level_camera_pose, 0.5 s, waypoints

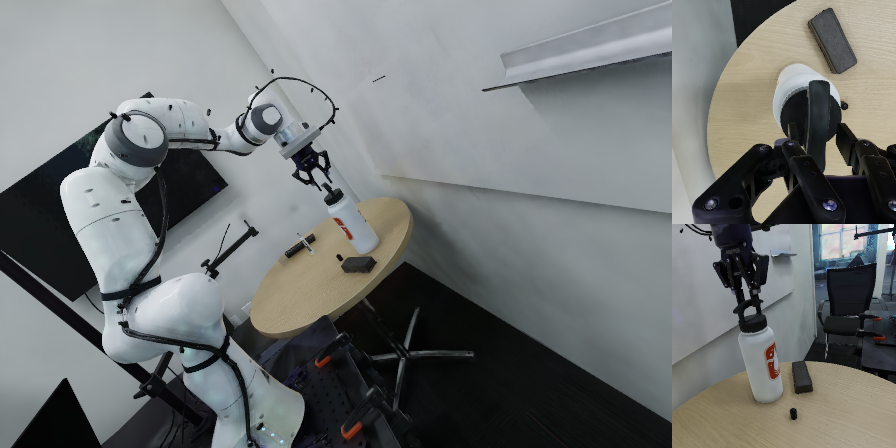R -224 263 1085, 1 100 -2, -96 1 -28, 39. Camera 546, -23 34 91, 83 56 0
R444566521501600498404501472039

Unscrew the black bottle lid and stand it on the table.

R444566521500600500404500472040
